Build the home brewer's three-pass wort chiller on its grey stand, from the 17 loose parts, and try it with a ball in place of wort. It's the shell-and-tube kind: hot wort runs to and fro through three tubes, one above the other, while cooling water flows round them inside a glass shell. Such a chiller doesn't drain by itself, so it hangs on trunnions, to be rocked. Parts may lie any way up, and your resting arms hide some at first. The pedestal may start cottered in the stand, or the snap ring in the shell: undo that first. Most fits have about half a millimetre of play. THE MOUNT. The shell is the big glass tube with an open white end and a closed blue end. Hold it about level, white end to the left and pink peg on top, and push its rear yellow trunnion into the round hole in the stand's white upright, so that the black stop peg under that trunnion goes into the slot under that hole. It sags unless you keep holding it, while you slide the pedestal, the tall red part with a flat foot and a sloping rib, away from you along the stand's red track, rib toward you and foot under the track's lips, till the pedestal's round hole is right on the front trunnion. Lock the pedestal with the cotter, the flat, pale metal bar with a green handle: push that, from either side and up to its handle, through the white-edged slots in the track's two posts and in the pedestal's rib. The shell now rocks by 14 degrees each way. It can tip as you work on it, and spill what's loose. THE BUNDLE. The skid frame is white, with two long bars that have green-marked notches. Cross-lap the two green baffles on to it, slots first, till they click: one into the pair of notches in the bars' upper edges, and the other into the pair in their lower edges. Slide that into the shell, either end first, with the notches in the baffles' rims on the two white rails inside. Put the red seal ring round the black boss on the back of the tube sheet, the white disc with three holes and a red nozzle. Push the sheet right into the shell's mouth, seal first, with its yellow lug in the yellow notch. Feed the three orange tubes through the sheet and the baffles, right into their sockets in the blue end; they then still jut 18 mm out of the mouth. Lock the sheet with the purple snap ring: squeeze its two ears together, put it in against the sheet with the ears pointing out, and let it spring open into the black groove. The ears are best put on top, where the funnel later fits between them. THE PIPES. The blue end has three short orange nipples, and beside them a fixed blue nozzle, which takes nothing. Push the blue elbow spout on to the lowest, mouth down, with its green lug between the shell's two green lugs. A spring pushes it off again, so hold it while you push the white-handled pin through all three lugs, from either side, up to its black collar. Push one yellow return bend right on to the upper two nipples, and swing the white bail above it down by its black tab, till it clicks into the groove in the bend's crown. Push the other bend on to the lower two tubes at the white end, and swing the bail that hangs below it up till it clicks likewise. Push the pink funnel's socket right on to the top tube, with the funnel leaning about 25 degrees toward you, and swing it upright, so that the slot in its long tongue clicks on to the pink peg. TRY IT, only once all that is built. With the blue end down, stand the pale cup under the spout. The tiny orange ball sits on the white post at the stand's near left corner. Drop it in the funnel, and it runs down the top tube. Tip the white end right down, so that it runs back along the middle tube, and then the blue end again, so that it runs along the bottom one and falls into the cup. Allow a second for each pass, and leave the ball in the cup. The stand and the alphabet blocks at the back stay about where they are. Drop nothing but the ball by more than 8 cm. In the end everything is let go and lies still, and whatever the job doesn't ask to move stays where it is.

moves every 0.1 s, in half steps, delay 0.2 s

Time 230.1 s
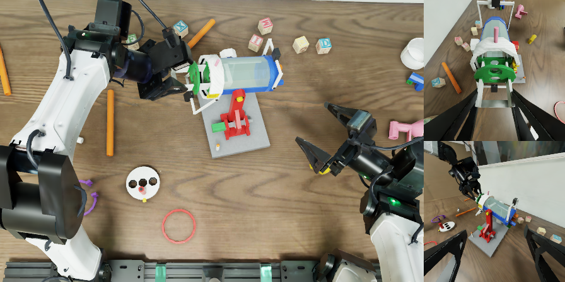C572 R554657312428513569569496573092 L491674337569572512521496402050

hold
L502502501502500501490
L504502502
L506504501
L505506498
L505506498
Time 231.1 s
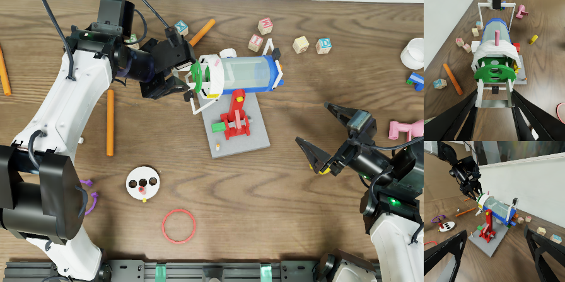C572 R554657312428513569569496573092 L492674338568572513522498402050

L510508498
L508508497
L508508497
L508508497
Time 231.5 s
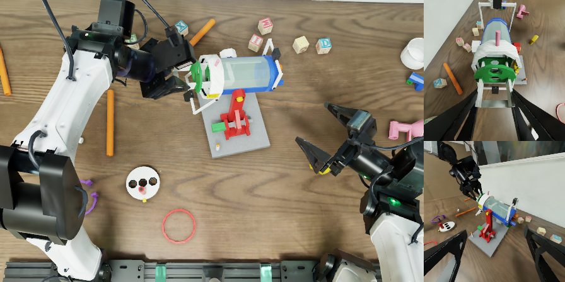C572 R554657312428513569569496573092 L492674338568572514522498403050

L507508499
L508508497
L508508497
L508508497
L508508497
L506508496
L506508496
L506508496
L491502496499506497490
L476496495497506496490
L472496498502508492490
L475494506507510486490
L474496508507510481490
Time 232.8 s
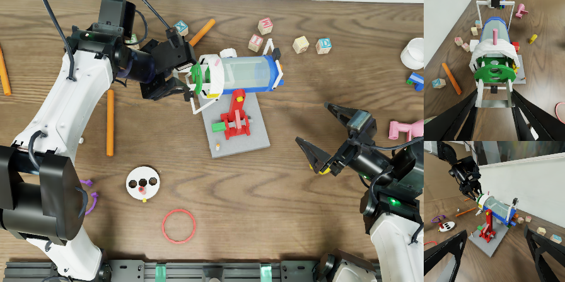C572 R554657312428513569569496573092 L491674337568572512520497402050

L474502503505510480490
L477508498500510480490
L474512499499508479490
L490518498495506487490
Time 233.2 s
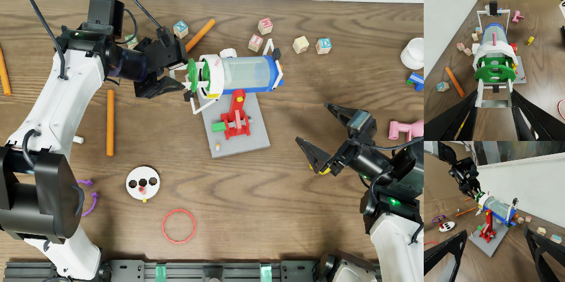C572 R554657312428513569569496573092 L489672338574567512516500401050

L506522496491502491490
L508520497490502493490
L505520498489500495490
L505518498489500495490
